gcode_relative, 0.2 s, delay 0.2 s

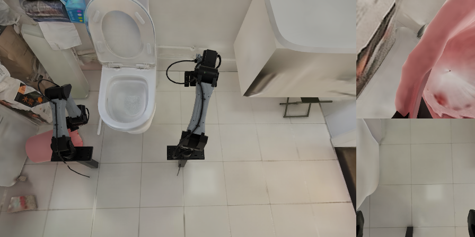R 278 -357 687, 49 0 -87, 0 -100 0, 98. L 244 500 169, -4 89 -45, -80 -30 -52, 5. Camera -256 -205 1505, 38 -6 -92, -2 -100 5

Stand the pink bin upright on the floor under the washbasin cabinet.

T2 G91 G1 X5.2 Y-9.8 Z58.3 A-2.4 B-6.3 C0.9 S0.0
